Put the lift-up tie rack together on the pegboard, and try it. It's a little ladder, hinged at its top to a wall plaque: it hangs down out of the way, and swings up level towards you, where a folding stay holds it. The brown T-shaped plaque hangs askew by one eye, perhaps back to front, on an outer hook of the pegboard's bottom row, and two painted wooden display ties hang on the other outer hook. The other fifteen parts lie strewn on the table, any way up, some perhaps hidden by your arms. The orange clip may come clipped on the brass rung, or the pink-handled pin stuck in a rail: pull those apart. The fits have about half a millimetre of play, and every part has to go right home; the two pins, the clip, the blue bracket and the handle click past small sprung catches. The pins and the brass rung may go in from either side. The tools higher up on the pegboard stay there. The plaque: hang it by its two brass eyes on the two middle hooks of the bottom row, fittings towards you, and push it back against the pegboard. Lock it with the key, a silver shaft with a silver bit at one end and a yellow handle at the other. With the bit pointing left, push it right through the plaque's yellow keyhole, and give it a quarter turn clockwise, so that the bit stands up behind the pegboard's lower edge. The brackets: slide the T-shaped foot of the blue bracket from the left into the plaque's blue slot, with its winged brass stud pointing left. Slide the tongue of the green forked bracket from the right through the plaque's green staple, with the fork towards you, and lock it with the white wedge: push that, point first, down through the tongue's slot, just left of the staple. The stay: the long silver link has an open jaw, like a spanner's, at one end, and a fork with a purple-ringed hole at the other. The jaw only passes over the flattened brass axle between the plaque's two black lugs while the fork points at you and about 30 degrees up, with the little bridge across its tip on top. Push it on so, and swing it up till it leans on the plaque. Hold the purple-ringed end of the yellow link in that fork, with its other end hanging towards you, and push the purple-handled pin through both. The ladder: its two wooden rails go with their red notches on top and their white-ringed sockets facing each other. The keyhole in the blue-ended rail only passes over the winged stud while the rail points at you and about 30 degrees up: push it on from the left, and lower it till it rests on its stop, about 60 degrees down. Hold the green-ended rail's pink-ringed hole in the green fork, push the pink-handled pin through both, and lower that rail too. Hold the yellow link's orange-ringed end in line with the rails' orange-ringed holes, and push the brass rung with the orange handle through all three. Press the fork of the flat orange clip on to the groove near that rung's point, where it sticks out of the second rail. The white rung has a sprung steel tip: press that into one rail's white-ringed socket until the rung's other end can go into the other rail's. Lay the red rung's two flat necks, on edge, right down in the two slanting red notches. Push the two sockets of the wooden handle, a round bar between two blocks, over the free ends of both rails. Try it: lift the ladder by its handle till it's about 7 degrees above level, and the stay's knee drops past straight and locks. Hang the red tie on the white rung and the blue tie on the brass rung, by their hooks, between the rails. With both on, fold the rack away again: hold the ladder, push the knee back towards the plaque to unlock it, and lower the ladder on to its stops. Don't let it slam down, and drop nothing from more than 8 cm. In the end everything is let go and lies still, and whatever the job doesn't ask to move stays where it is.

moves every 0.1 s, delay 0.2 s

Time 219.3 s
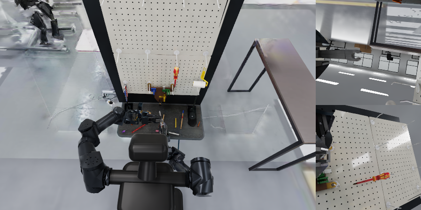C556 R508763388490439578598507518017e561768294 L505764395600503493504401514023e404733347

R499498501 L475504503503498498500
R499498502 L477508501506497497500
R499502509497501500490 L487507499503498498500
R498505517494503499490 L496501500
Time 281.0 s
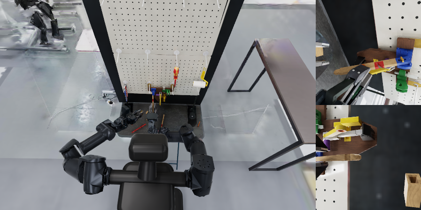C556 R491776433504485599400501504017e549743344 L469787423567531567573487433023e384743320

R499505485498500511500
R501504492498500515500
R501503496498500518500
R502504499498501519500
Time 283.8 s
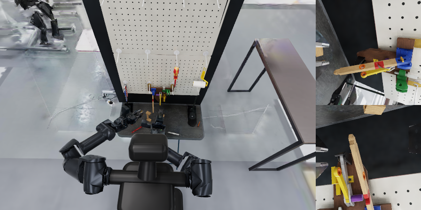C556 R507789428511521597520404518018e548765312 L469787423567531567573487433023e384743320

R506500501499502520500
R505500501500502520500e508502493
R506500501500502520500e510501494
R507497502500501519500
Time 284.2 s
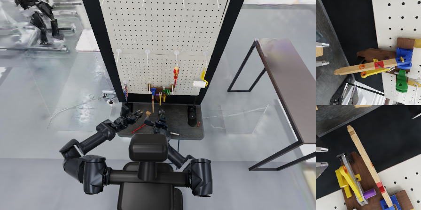C556 R509791428505525597550415519018e550767308 L469787423567531567573487433023e384743320

R507498502499502520500
R507500501499503520500
R506499501500503520500e509501495
R506500501500502520500e513500497
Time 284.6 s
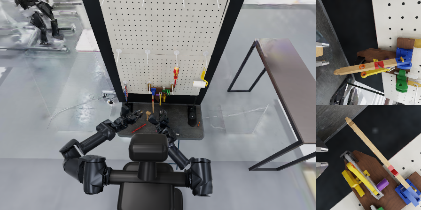C556 R512792428500527596571432520018e553767304 L469787423567531567573487433023e384743320

R509497503500501518500
R508499502499503518500
R505503500497504517500
R501509498493506514500e500499502
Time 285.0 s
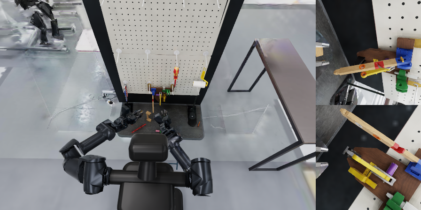C556 R514793429494528596587454519018e556768302 L469787423567531567573487433023e384743320

R499513497490507511500e500498508
R497511498488507508500
R495512497486509507500
R493512497486509507505
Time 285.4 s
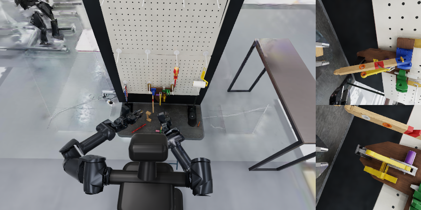C556 R515802426498542591594471516018e554768303 L469787423567531567573487433023e384743320

R493513497486509508505e486496516
R495514496486510507505e490495519
R497513498487509505500
R493514498486509507500
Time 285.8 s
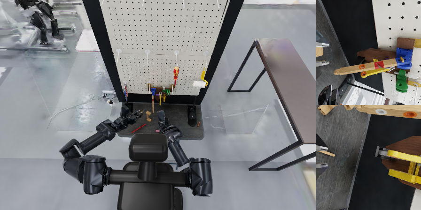C556 R514810423505562578598482508022e547767308 L469787423567531567573487433023e384743320

R493515497485509507500
R496514499486509506500
R496514499486509506500
R496513498487509505500
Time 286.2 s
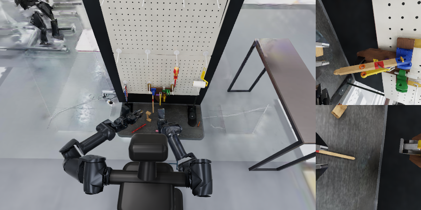C556 R512819419508579561600492498023e544763316 L469787423567531567573487433023e384743320

R497510500489507505500
R496507501491505504500
R496505501493505503505
R495503502495504502505
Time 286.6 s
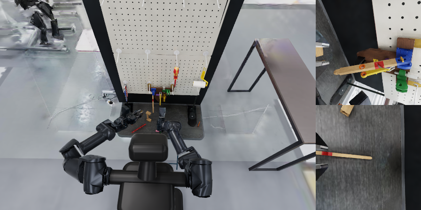C556 R511826417508589545599497489023e545759324 L469787423567531567573487433023e384743320

R495503501496503502500
R495502501496503502500
R496501501496502502500
R496500501497502502500
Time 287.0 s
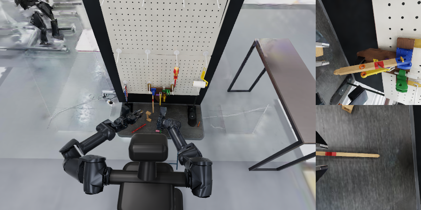C556 R511829416507592537599499483027e545756329 L469787423567531567573487433023e384743320

R495500501496502502500e504491512
R495499501498501502500e504493509
R500496505
R497496503
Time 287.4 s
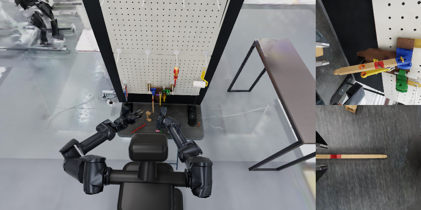C556 R510831415506595532598500481027e545754331 L469787423567531567573487433023e384743320

R495496502
R496496502
R496496503
R496496502
R496496502
R496496502
R496496502
R496496502
R496496502
R497497502
R497498501
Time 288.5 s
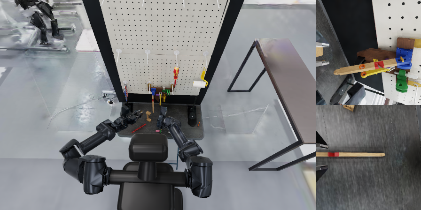C556 R510830416506594533598500481027e546754332 L469787423567531567573487433023e384743320

R498498501
R498499501
R498499501
hold
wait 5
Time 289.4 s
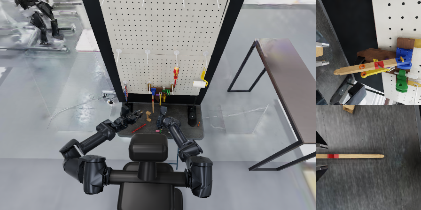C556 R510830416506594533598501481027e545754332 L469787423567531567573487433023e384743320

R500504501
R500509503501500499500
R500515504
R499516504502499500500
R500514504e503494508
R501511502e504493508
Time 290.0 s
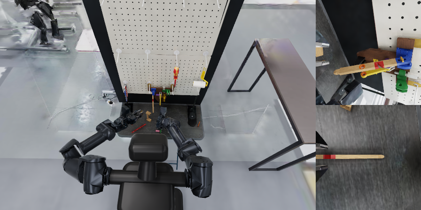C556 R509835418506593535598501481027e544752334 L469787423567531567573487433023e384743320

R506508504501499497500
R503507504
R500507502
R500506502
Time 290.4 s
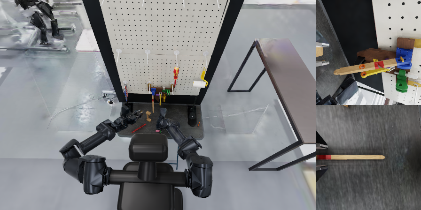C556 R510839419506593536598500482027e544750336 L469787423567531567573487433023e384743320

R500505502501500500500
R500504502
R500505501e501494506
R500503500e502494506
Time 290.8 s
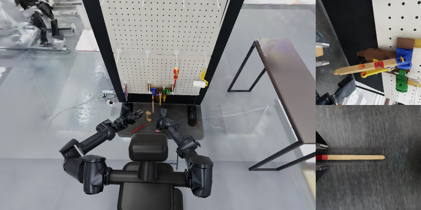C556 R510841420506593537598501482027e542749338 L469787423567531567573487433023e384743320

R506500502
R504500501500500499473
R502500500500500499473
R501500500500500499484
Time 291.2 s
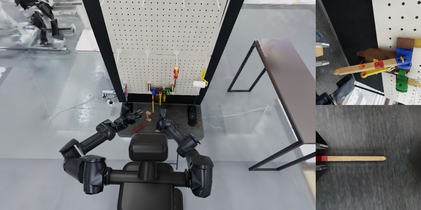C556 R509842420506593537598501482017e543748339 L469787423567531567573487433023e384743320

R501501499500500500493
R501501499500500500493
R501501499500500500493
hold
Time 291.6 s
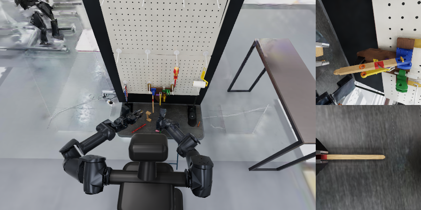C556 R509841420506593537598501482008e543748339 L469787423567531567573487433023e384743320

hold
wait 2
R501497499
R501493498
R500483497
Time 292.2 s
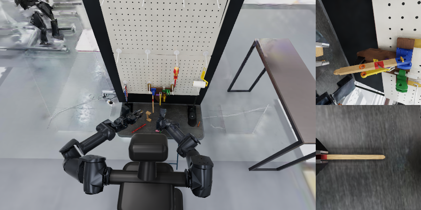C556 R510841420506593537598500482008e544748338 L469787423567531567573487433023e384743320

R499475496
R498470494504499500493
R496468492508497499493
R494469487512495498493e531512480
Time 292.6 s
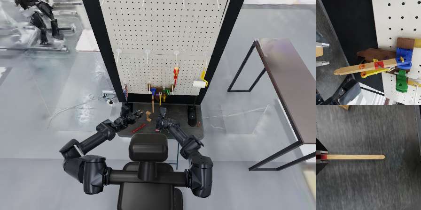C556 R509832419507592539598500482008e551752334 L469787423567531567573487433023e384743320

R492469485515494497493e531510480
R493470483516493495493 L502499496501501502500
R491470483516493496493 L503499492502502503500
R494482489509496498493 L503500493502502502500
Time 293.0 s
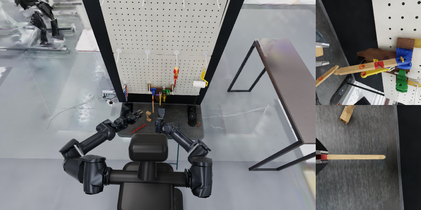C556 R507818414508582557599498489008e561756327 L469786423567531567573488433023e384743319

R494482488509496498493 L505499486504505504500
R493472488515495496493 L508496477507508508500
R493482489510496498493 L506497483505506505500
R494483488509496498493 L507497481505506506505
